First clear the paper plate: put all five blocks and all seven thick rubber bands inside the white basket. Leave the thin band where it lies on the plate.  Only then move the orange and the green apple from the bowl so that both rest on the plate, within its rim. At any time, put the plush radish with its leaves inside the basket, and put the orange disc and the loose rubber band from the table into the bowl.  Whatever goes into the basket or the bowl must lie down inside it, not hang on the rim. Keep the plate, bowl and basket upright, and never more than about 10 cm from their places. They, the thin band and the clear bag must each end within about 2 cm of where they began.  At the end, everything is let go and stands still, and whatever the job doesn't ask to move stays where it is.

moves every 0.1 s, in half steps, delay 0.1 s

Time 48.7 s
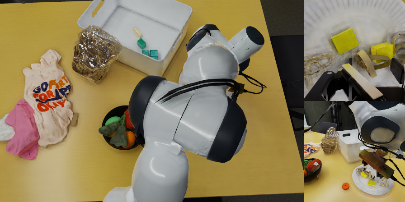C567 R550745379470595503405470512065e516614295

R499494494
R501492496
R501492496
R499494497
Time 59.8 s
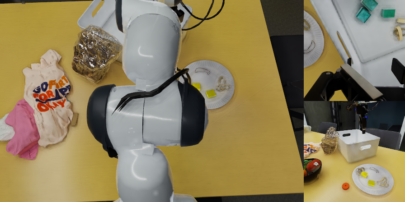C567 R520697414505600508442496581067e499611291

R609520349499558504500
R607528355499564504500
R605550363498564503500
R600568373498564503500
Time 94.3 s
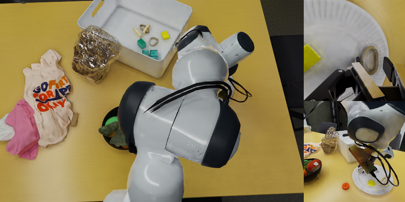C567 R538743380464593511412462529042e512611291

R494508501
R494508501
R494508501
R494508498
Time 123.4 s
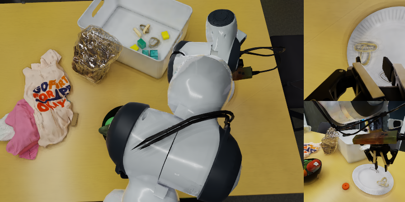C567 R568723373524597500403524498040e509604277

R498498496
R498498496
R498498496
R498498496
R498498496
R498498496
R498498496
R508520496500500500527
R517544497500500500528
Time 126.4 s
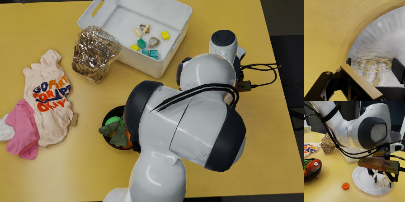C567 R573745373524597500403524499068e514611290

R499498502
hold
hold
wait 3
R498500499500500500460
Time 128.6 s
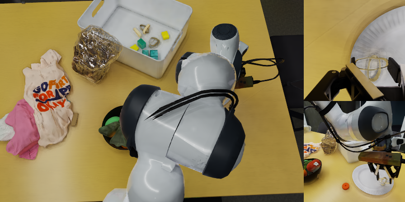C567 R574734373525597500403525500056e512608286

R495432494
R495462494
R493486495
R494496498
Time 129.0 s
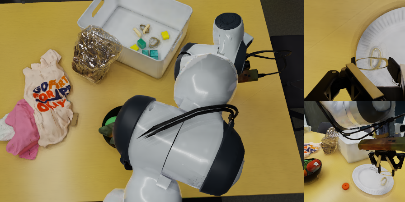C567 R574726373525597500403525500056e511606280

R494498498
R496498499
R496498499
R496498499
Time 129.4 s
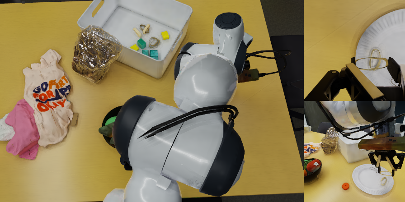C567 R574726373525597500403525498056e511606280

R496498499
hold
hold
hold
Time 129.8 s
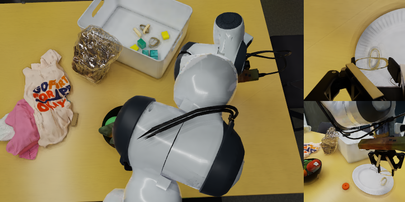C567 R573726373524597500403524498056e510606280

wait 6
R499472502501494503490
R497442505501486503490
R479400517497470505490
R463364528495458507490
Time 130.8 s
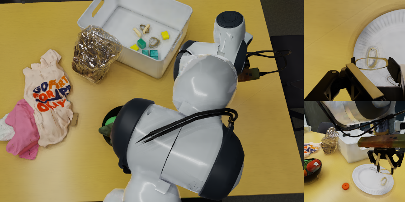C567 R572721373523597501403523493056e509604277

R431360554494442508490
R405368573493432510490
R381404591490422510490
R371436603488418511490
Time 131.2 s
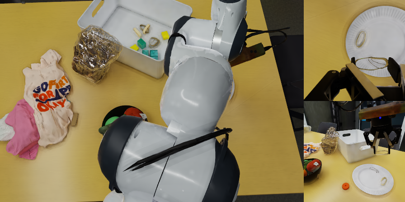C567 R558700381517598505409517462056e506602271

R367468612486414513490
R368488617486414513490
R370502624486416513490
R371510630488418511490
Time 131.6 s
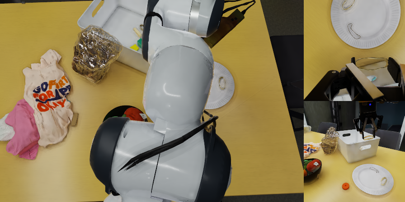C567 R535694393508600505434509425056e503604276

R371514634489424509490
R369514636489430509490
R368512637490448508490
R369512640494462505490
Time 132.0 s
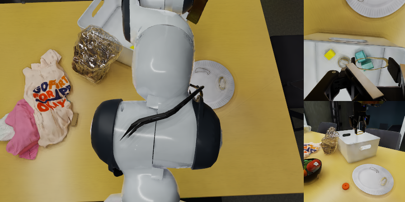C567 R512694408501600502465502406056e501609288

R368514642496478502490
R366516641497488501490
R370536639
R374556639
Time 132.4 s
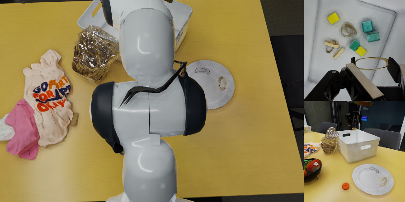C567 R489694423498600500477500403056e498619303

R399602625498506496490
R420640612499508494490
R455674586501508496490
R482692565502508494490
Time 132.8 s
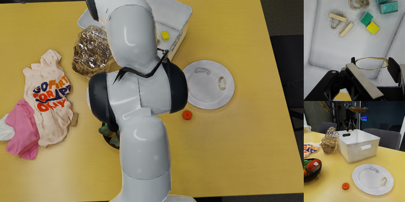C567 R473708435497600498478497402056e493633317

R501678552505508493490
R509658540506508495490
R510626531506508495490
R509602526508506496490
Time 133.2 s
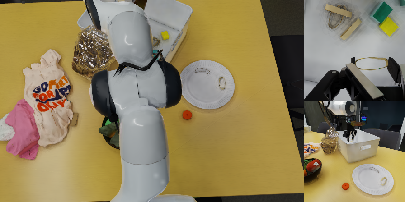C567 R472732438497600496477496403056e491643323

R510578521506506495490
R511564520506506495490
R512546518506506495490
R511534520507506493490
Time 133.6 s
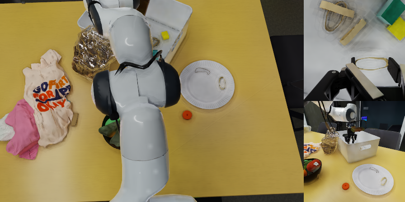C567 R472740439497600497477496403056e491646325

R512528518507506493490
R512524518506506495490
R510524517506506495490
R510524517506506495490
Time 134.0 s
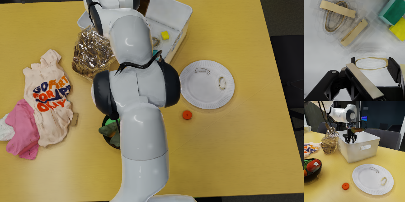C567 R472740440498600498477497403056e491647325

R510524514505504496490
R506518509
R504510505
hold
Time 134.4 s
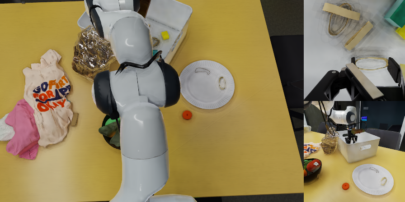C567 R473743441499600500475499403056e491648326

R502496501
R502494501
R500494500
R500494500
R500494500
R500494500
R501494498
R501496498
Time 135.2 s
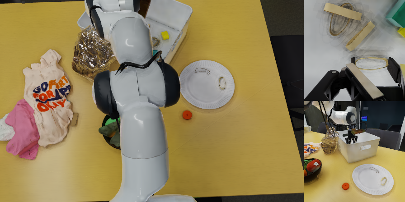C567 R473743442499600500475500403056e491648326

hold
hold
hold
hold
R501500496498500499514
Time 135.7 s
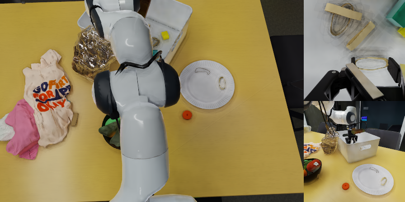C567 R473743442499600500475500403056e491648326

R501500496498500499514
R501500496498500499514
R501500496498500499508
hold
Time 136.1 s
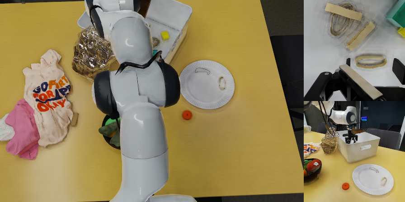C567 R473743442499600500475500403070e491648326

hold
hold
hold
hold
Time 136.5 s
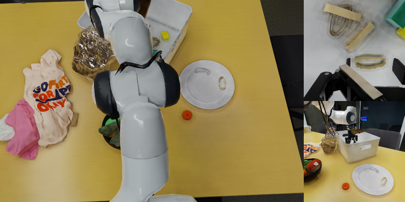C567 R473743441500600500475500403070e491648326

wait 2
R499470502
R499442502
R499392502
R499356502
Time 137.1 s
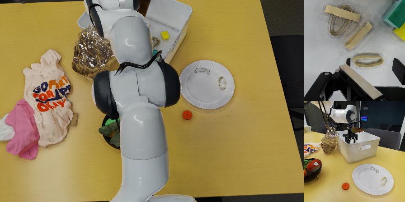C567 R474734441500600499475499403070e491645324

R507330497
R514320490
R545340470
R574362454
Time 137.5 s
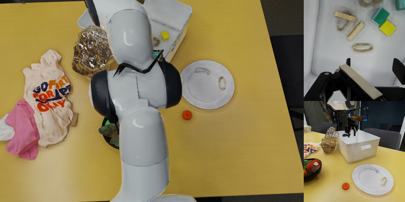C567 R475710439501600500474500403070e493638320

R611408431
R636446409
R647482390499498504500
R645502382501502506500
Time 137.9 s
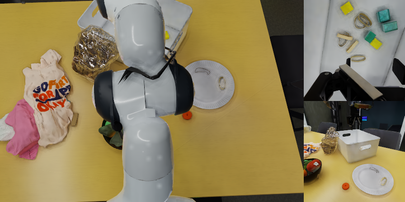C567 R495696430503600499472500404070e498626311

R641512381505520503500
R636514380510536500500
R634514381514554497500
R631512384516570494500
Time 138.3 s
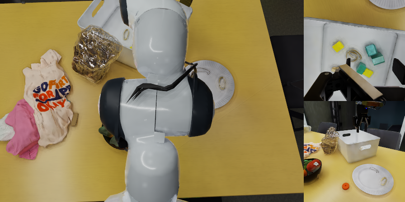C567 R519697414505600498458501409070e503614297

R630512386518582491500
R630512390521588488500
R629520395520590485500
R628528399520590485500
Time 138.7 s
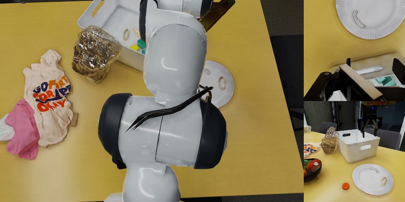C567 R542698398512599500424509436070e505607284

R627552405520588485500
R625572411520586485500
R599596430516576487500
R577614449515564489500
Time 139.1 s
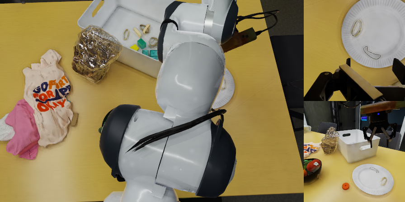C567 R563708381520598499404520481070e507605278

R543610476514546490500
R524604497513534492500
R509570511509520494500
R506542516508510496500
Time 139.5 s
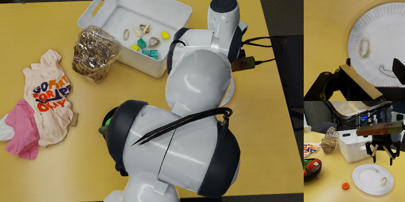C567 R567721376523597497403523498070e509605279

R505518521507504497500
R505506521507500497500
R505504521507500497500
R505504521507498497500
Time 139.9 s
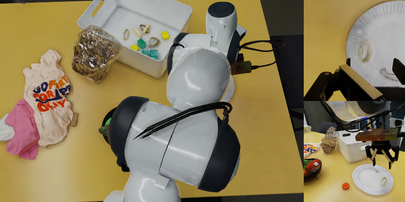C567 R567722377524597498403524500070e509606281

R505504518
R502506511
R501506506
R501504503
